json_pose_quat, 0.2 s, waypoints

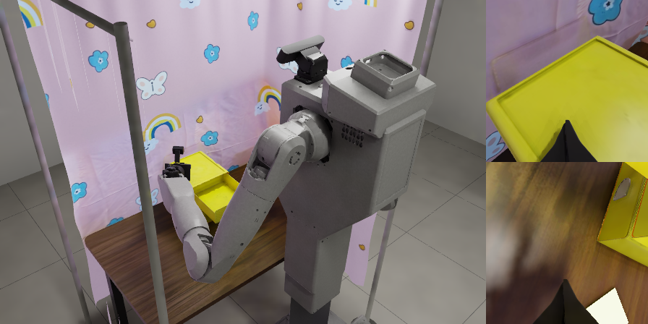R 397 -48 111, 14 56 -81, 87 33 38, 0. L 603 188 233, 64 -64 -43, -71 -71 0, 0. Camera -818 1019 1379, 64 -52 -56, -63 -78 0
{"right": {"position": [0.397, -0.048, 0.111], "rotation": [0.094, -0.500, -0.811, -0.290], "gripper": 0.000}, "left": {"position": [0.603, 0.188, 0.233], "rotation": [0.203, 0.781, -0.323, 0.495], "gripper": 0.000}}

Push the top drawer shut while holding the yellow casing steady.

{"right": {"position": [0.361, -0.045, 0.111], "rotation": [0.103, -0.505, -0.804, -0.295]}, "left": {"position": [0.604, 0.187, 0.233], "rotation": [0.205, 0.783, -0.323, 0.490]}}
